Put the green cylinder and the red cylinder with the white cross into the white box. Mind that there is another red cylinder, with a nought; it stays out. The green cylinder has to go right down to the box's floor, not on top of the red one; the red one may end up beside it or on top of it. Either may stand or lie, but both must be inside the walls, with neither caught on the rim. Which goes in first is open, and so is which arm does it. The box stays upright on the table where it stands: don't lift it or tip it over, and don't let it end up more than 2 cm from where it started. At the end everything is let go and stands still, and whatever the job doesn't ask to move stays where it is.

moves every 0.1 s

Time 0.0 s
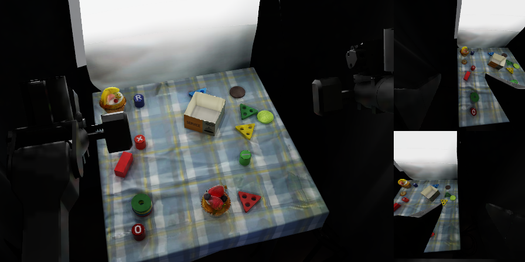C552 R570636385486565575598500519086 L446636355489567573598497518086

L512505504500501500468
L524511507499503500468
L539518511498506500483
L548523514497507501500
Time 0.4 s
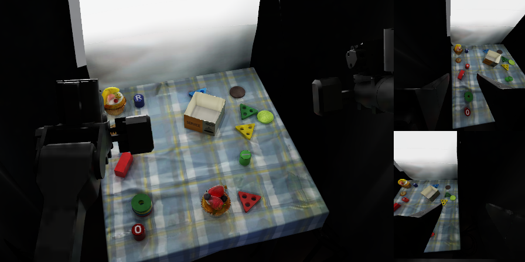C552 R570636385486565575598500519086 L455640358492568573599498513054

L554526516497509501500
L554526516497510501500
L553527516496512501500
L553527516496512500500
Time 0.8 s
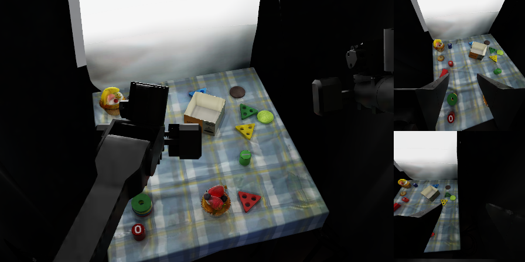C552 R570636385486565575598500519086 L477651364502572569600500498054

L552529515496512500500
L552529515496513501500
L551531515496513501500
L551532516496512501500
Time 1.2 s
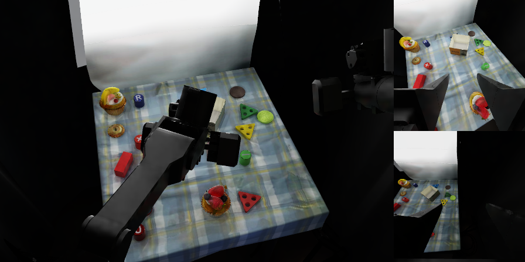C552 R570636385486565575598500519086 L500665371513577562598500479054

L549535515496511500500
L548536514497510500500
L544537513497509500500
L540537513498507501500
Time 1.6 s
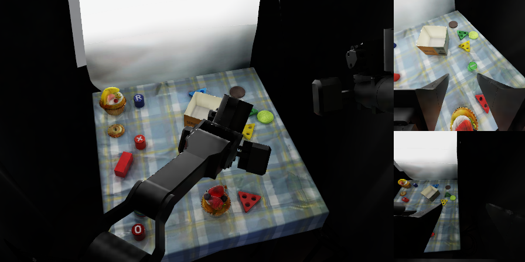C552 R570636385486565575598500519086 L518681377521580556594499466054

L529529509499504500500
L519522506
L508510504
L503502502
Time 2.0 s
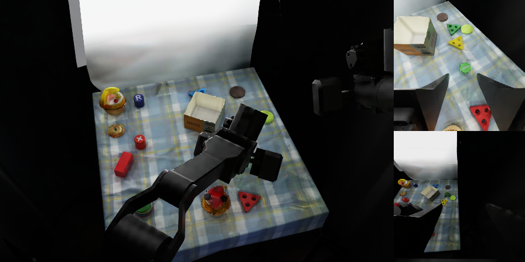C552 R570636385486565575598500519086 L525689379522581555593499464054

L500498501
L499498501
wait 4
L506506507
L511512515
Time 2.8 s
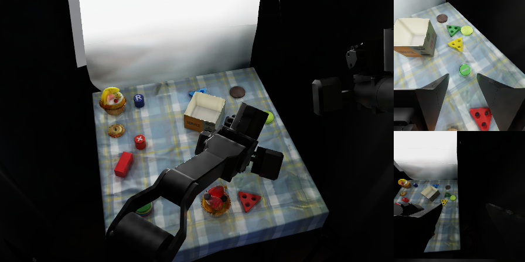C552 R570636385486565575598500519086 L526690381523580555593499464054

L512519516
L510523513
L506519508
L502514503
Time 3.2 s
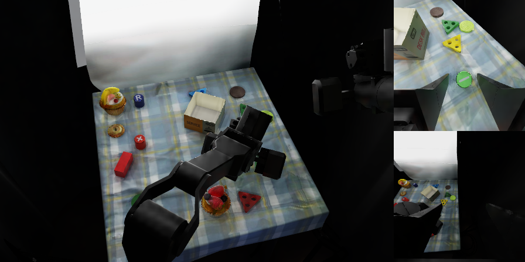C552 R570636385486565575598500519086 L529698385522580555593499464054

L500508500500500500460
L500504500500500500460
L500501499500500501462
L500500500500500500477
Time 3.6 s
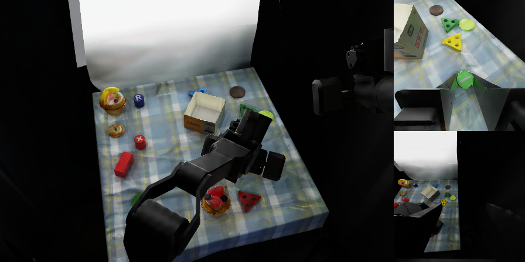C552 R570636385486565575598500519086 L529699385522580555593499464024

L500501500499500500477
L500501500499500500477
L500490500
L499479501
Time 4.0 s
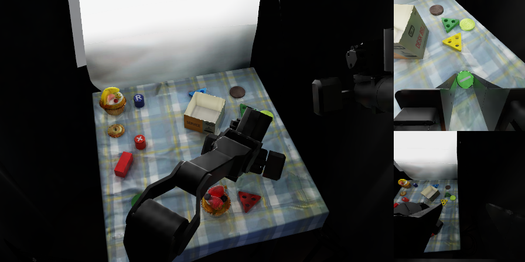C552 R570636385486565575598500519086 L529697385522581555593499464024

L491469516501501500490
L484465530503500499490
L477469539503500499490
L476474541503500499490
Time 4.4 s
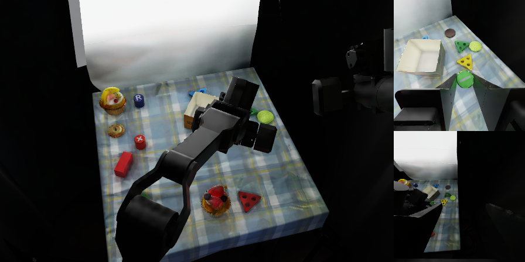C552 R570636385486565575598500519086 L522684397523579557594499465024

L475480544503500499490
L474484546504500499490
L474491545504500499490
L475497544503501499490
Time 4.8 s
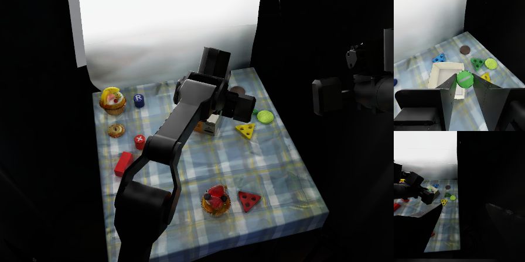C552 R570636385486565575598500519086 L512680416524575561594499465024

L481502533
L487505523
L495504511
L498501503
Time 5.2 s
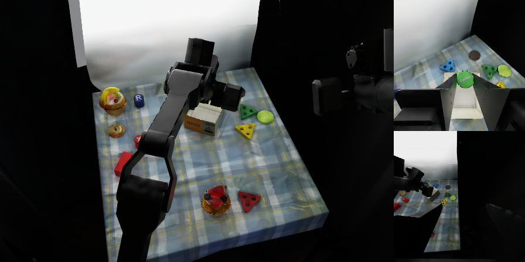C552 R570636385486565575598500519086 L507682424525575562593499464024

hold
hold
hold
hold
L500506500
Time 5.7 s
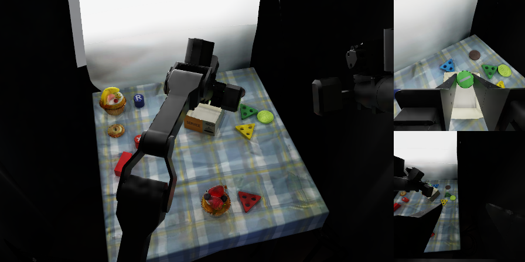C552 R570636385486565575598500519086 L507682424525575562593499464024

L500516499498500501490
L499524499495500502490
L499528500493500502490
L499524501495500501490
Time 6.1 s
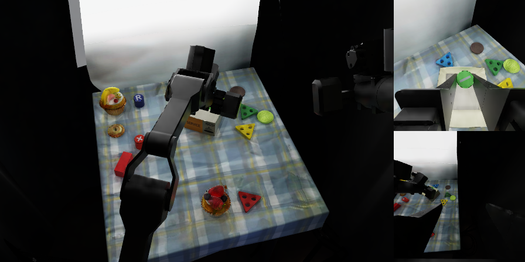C552 R570636385486565575598500519086 L507691423524579557593498464024

L500521501496501501490
L500515501
L501510502
L500505501
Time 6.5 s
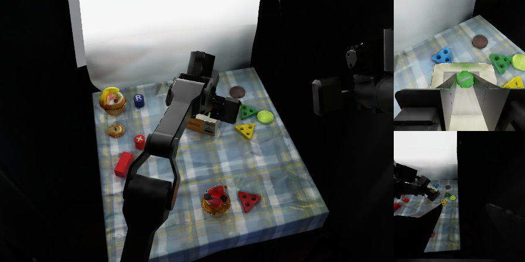C552 R570636385486565575598500519086 L507696424523581554593498463024

L500502500
hold
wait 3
L500501500500499500519
L500500500500500500518
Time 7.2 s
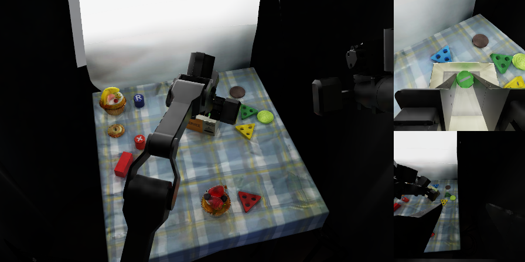C552 R570636385486565575598500519086 L507697424523581554593498463033

L499500501500500500518
hold
hold
hold
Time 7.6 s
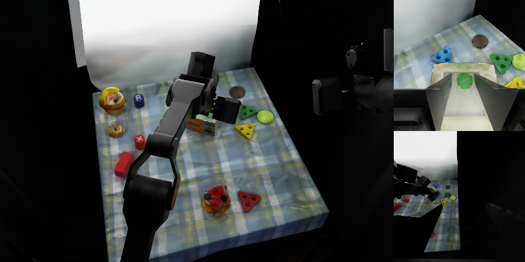C552 R570636385486565575598500519086 L507696424523581554593498463042

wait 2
L500488500503500499500
L501475500507500498500
L493461495505500499500
L484453490
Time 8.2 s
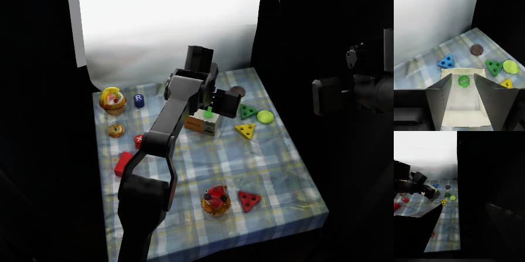C552 R570636385486565575598500519086 L507688424525577559593499463042

L467470478496502502513
L455490469492503503513
L450507464491504503506
L450513464493504502500
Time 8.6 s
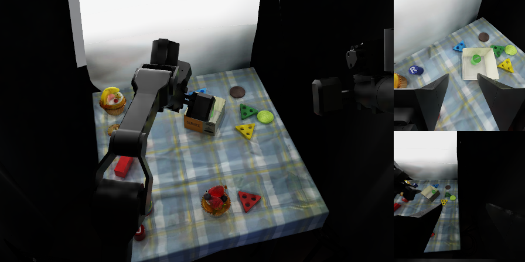C552 R570636385486565575598500519086 L490681413524583551592498461054

L451514466495504502500
L451514466496504502500
L453512467497503501500
L455510468497503501500
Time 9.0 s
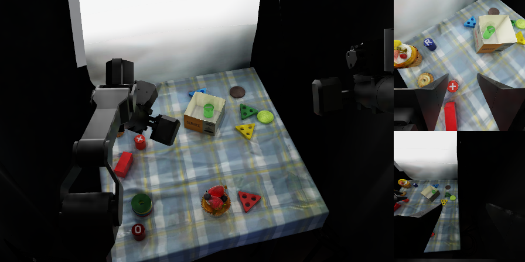C552 R570636385486565575598500519086 L470685399525586545590497456054

L466505476
L475502483
L490500491
L496501497
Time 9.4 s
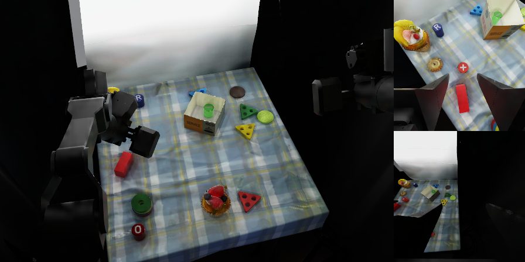C552 R570636385486565575598500519086 L459686392525587543589496455054

hold
hold
hold
hold
L503504505
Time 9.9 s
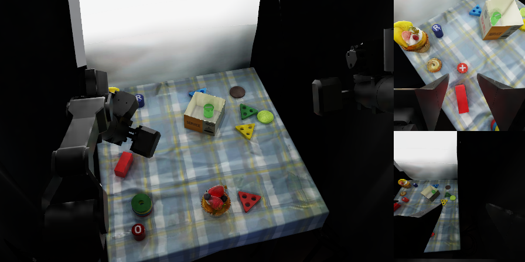C552 R570636385486565575598500519086 L460686392525586543589497455054

L507509510
L509515513
L509520513
L505521509
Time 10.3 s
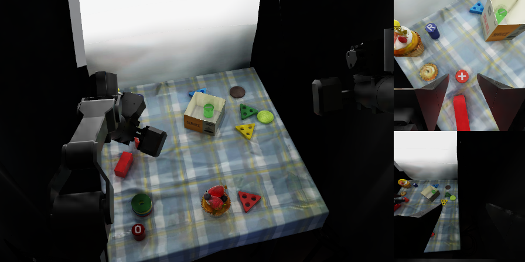C552 R570636385486565575598500519086 L463693397526586543589497454054

L503519505
L501513502
L501511500
L500505500500500500460
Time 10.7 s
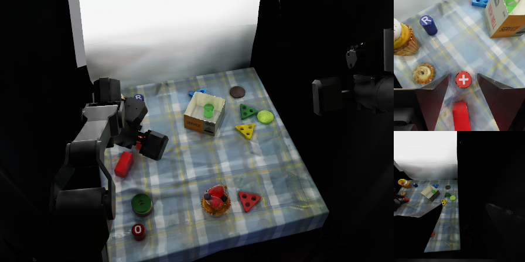C552 R570636385486565575598500519086 L463697397525586544589497454054

L500503500499500500460
L500501500499500500461
L500500500500500500477
L500501499500500500477
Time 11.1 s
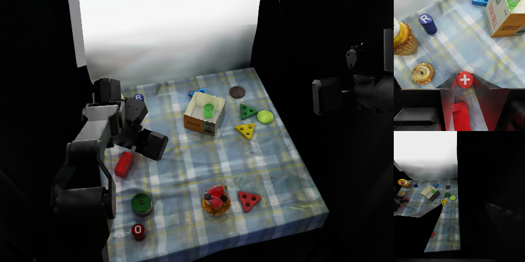C552 R570636385486565575598500519086 L463698398525587543589497454024

L500501499500500500477
L500489500
L501478499
L511463505501499500490
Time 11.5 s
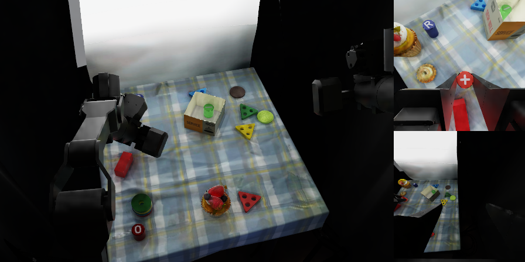C552 R570636385486565575598500519086 L463695397525587543589496454024

L522456511503498499490
L537462518504497499490
L545473522504496499490
L550484524505496499490
